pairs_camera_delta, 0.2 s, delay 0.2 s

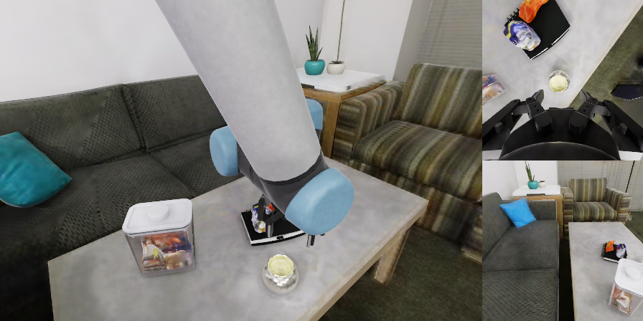R 107 170 560, 3 88 47, 93 15 -33, 78. Camera 569, -2 -88 -47

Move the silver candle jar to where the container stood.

position x=+4 y=+8 z=+2 rotation rx=+0.0 ry=+0.1 rz=+0.1 grip=+1
